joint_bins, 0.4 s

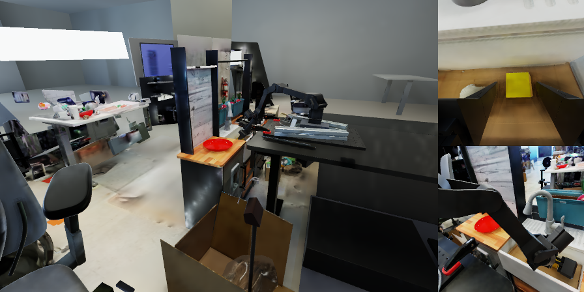R joints -30 173 105 7 -18 -22, 501 -230 41, 57 3 -82, -3 -100 -6, 68. Camera 1 1207 593, 40 -83 -38, -90 -43 0

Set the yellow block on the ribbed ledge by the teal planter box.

128 132 133 127 129 128 62
